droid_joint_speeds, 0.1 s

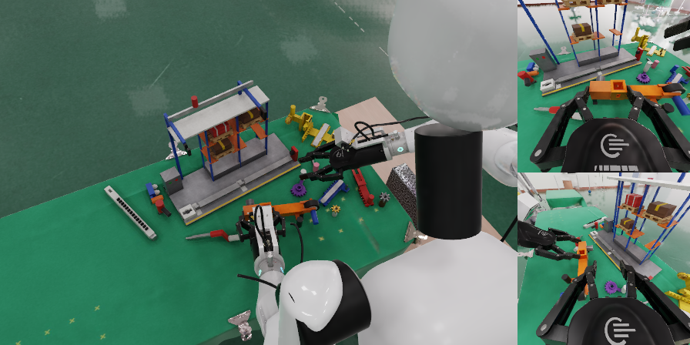R joints 63 -57 -37 30 -56 -68 -24, 490 -73 151, 40 81 -44, 90 -43 4, 52. L joints -9 84 15 -83 140 3 -51, 452 85 81, 85 -27 -46, -30 -95 0, 81. Camera -133 351 1196, 52 -24 -82, -42 -91 0

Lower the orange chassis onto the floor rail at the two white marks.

[0.00, 0.00, 0.00, 0.00, 0.00, 0.00, 0.00, 0.47, 0.00, 0.00, 0.01, 0.01, 0.06, -0.01, -0.05, 0.60]
